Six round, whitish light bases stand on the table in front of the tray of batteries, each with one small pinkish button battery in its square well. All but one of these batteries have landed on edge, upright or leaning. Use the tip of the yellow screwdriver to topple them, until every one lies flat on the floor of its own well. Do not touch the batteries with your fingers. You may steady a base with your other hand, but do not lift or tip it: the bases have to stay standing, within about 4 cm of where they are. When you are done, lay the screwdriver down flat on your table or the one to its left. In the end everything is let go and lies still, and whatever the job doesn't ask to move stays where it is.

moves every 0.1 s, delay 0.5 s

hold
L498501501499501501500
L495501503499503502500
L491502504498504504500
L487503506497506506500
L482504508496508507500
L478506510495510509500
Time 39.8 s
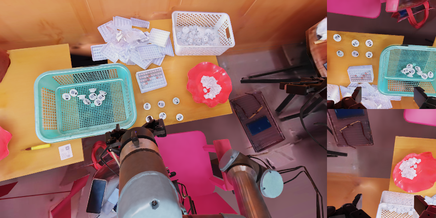C576 R632629300488589544403499475088 L497628263489588546403501474088

L473507511493512510500
L469509512492514511500
L465510513491516512500
L461512513490518512500
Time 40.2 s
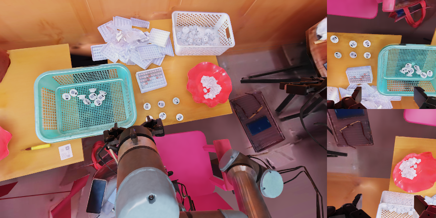C576 R632629300488589544403499475088 L495629263488588545403498477088

L457514513489519513500
L452516512488520513500
L448518511488522513500
L444521510487523513500
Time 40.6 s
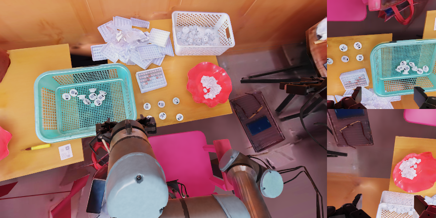C576 R632629300488589544403499475088 L489630266485590542401489487088

L441523508486524512500
L438525506485525511500
L435527503484525511500
L432530500484526510500
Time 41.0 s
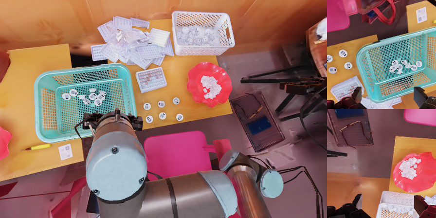C576 R632629300488589544403499475088 L479634269481591536402478504088

L430532497483527509500
L428534493483527508500
L428536490483527507500
L427538486483527506500
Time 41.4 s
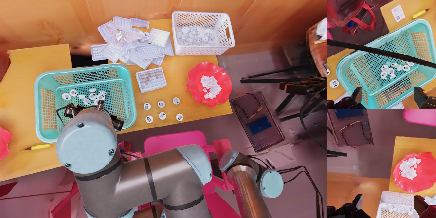C576 R632629300488589544403499475088 L465639271478593530408470525088

L428539483484527504500
L428540480484527503500
L430541477484527502500
L432542474485526501500
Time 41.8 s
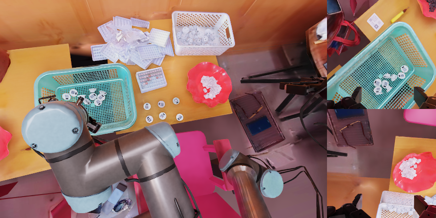C576 R632629300488589544403499475088 L449647270476595521419469549088

L434542472486526500500
L437541469487525500500
L441540468488524499500
L445539468489522499500
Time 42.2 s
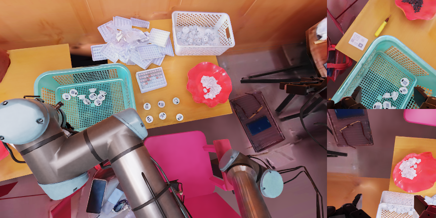C576 R632629300488589544403499475088 L432656266476596513434474570088

L449538468489521498500
L454536469490519498500
L459533470491517498500
L464530472493515497500
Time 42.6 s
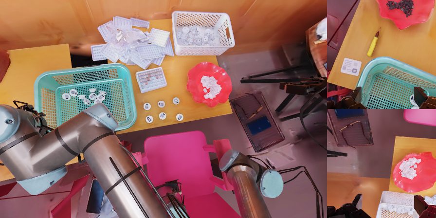C576 R632629300488589544403499475088 L416666260478597506451483585088

L469526475494513498500
L474522478495511498500
L479517483496509498500
L485512487497507499500
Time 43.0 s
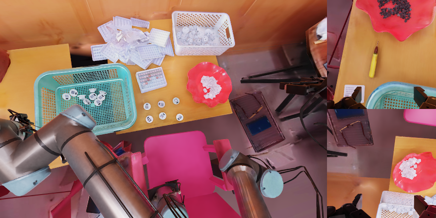C576 R632629300488589544403499475088 L403675252480598501467492594088

L490508492498504499500
L494504496
L497502498
L498501499
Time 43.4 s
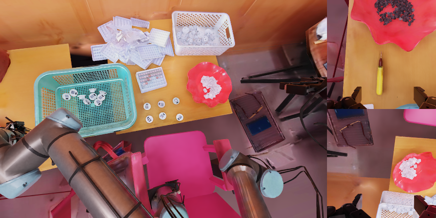C576 R632629300488589544403499475088 L396682246482598498477498597088

hold
hold
hold
hold
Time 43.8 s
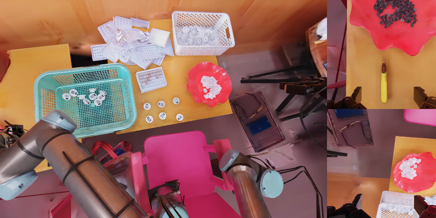C576 R632629300488589544403499475088 L393684243483598497482500598088

hold
L501503500500500500460
L502506500500500500460
L502510500500500500460
L502513499
L502516499500501500460
L501518500500501500465
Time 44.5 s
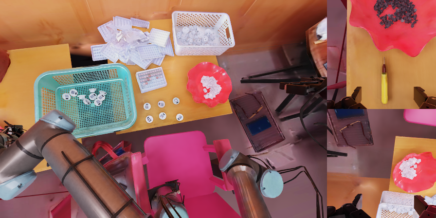C576 R632629300488589544403499475088 L393684243483598497482500598088

L501519500500501500477
L500519500500500500477
L500519499500500500489
L499519499
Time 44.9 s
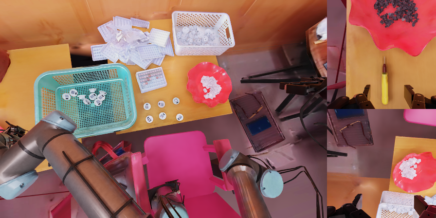C576 R632629300488589544403499475088 L393686243483598497482500598054

L499515499
L499514499
L499514499
L499512499
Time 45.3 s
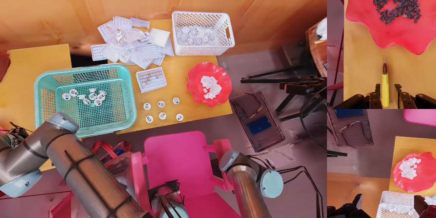C576 R632629300488589544403499475088 L393690243483598497482500598026

L499512500
L499512500
L499511500
L499510500
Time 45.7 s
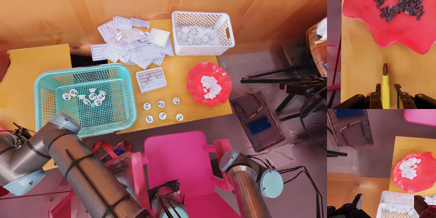C576 R632629300488589544403499475088 L393694243483598497482500598025

L499509499
L499508499
L500508499
L500508499
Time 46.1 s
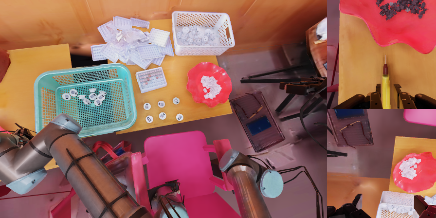C576 R632629300488589544403499475088 L392697243483598497482500598025

L500508500
L500506500
L500505500
L500505500
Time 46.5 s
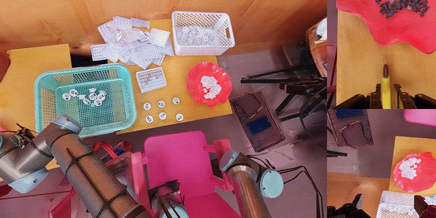C576 R632629300488589544403499475088 L392699243483598497482500598025

L500505500
L500505500
L500505500
L500505499
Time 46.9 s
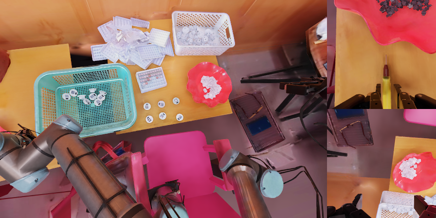C576 R632629300488589544403499475088 L392701243483598497482500598025

L500505499
L500504499
L500504500
L500504500
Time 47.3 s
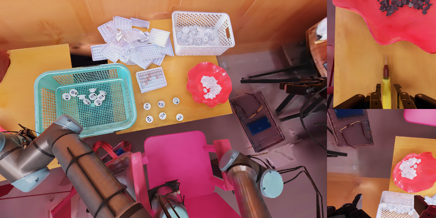C576 R632629300488589544403499475088 L391702243483598497482500598025

L500504500
L500504500
L500504500
L500503500
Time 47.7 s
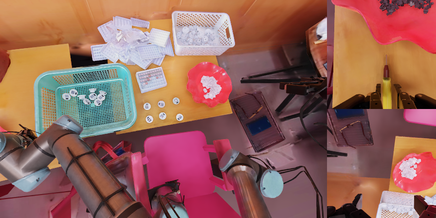C576 R632629300488589544403499475088 L391703242483598497482500598025

L500503500
L500502500
hold
hold
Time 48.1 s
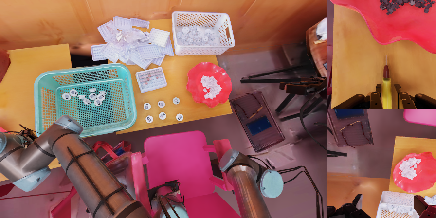C576 R632629300488589544403499475088 L391704243483598497482500598025

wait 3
L500500500500500500475
L500500500500500500475
L500500500500500500475
hold
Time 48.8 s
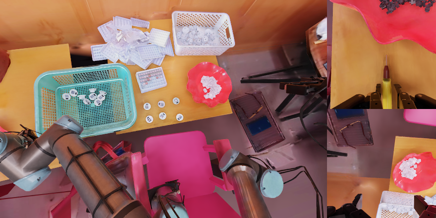C576 R632629300488589544403499475088 L391704243483598497482500598025

L500500500500500500486
L500500500500500500486
L500500500500500500486
hold
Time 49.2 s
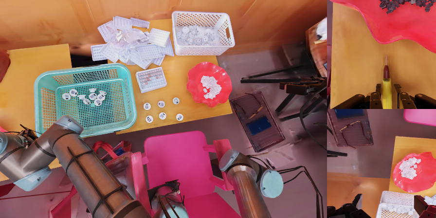C576 R632629300488589544403499475088 L391704243483598497482500598020

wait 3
L500496500
L500492500
L500481500
L500470500
L501455501
L502443501
L506436504
L511432508
L521434514501508500490
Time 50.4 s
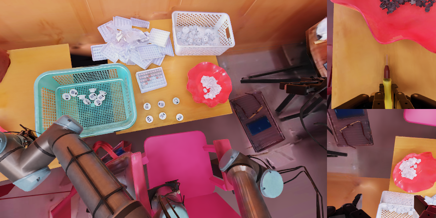C576 R632629300488589544403499475088 L391703242483599496482501598015

L529438520501517500490
L537444525501525500490
L543449529500530500490
L543456529500532501490
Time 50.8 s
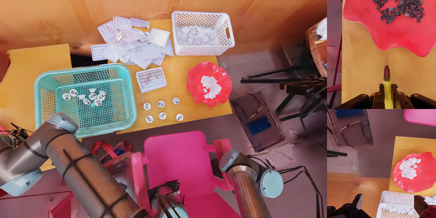C576 R632629300488589544403499475088 L392691243483599496482501598015

L541462528500533501490
L534471523500534501490
L527478518500534500490
L519485512500526500490
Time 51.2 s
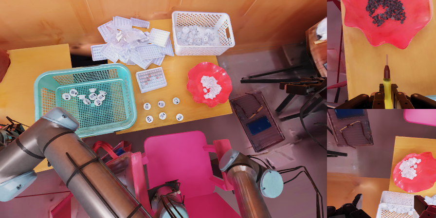C576 R632629300488589544403499475088 L398677247483599499494500600015

L512491507500518500490
L507494504500510500490
L504497502500505500490
L502498501
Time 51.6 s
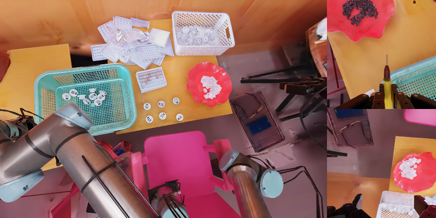C576 R632629300488589544403499475088 L407667253483598503521500598015

L501498500
hold
hold
L504500507500502500490
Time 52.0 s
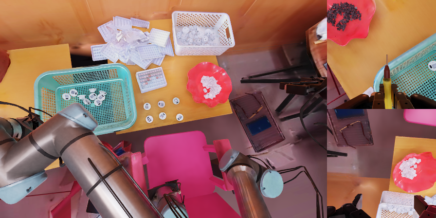C576 R632629300488589544403499475088 L411665256484599506538500593015

L514502527500507500490
L531504557500514500490
L554507590500523500490
L582510621500532500490
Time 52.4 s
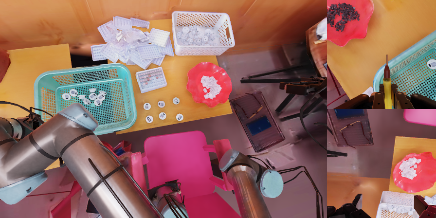C576 R632629300488589544403499475088 L411665256484599506539500592015

L572509602500527500490
L597511617500533500490
L575508586500524500490
L605511602500531500490
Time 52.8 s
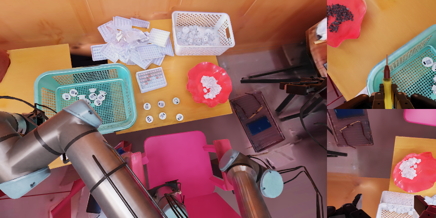C576 R632629300488589544403499475088 L414665262485599507544500590015

L583508576500524500490
L617511592500531500490
L593509569500524500490
L628512581500531500490
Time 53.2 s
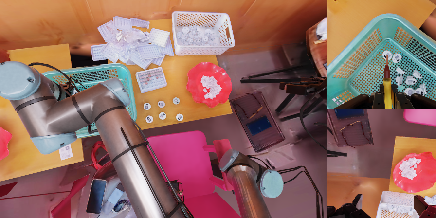C576 R632629300488589544403499475088 L433667288487599511565500576015

L600509560500524500490
L633512567500531500490
L603509549500524500490
L631511551500529500490
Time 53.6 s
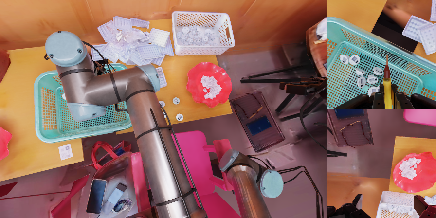C576 R632629300488589544403499475088 L456669309490599514581500559015

L600509536500522500490
L621511536500525500490
L629511530500527500490
L604509523500521500490
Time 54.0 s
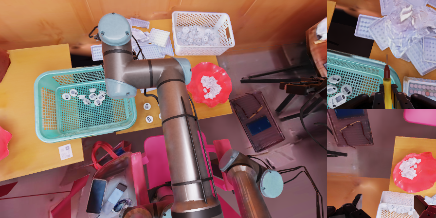C576 R632629300488589544403499475088 L483671326493599516592500539015

L599509517500520500490
L576507511500515500490
L553506507500510500490
L533504504500506500490
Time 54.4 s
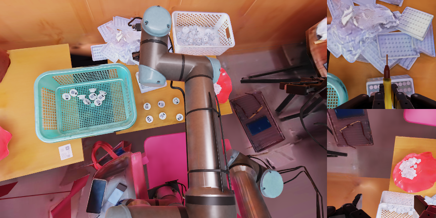C576 R632629300488589544403499475088 L511673336497599517598500518015

L518503503500503500490
L508502502
L504502502
L501501501
